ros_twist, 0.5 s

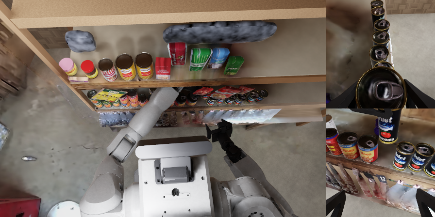R 352 -260 155, 86 21 -47, 24 -97 0, 89. L 537 -235 178, -5 -83 -56, -100 6 0, 54. Camera 74 31 1346, 30 -2 -95, -6 -100 0

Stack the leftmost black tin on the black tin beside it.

right_twist: {linear: {x: 0.000, y: 0.000, z: 0.000}, angular: {x: 0.00, y: 0.00, z: 0.00}}
right_gripper: {position: 0.089}
left_twist: {linear: {x: -0.003, y: -0.030, z: -0.003}, angular: {x: 0.00, y: 0.00, z: 0.00}}
left_gripper: {position: 0.043}
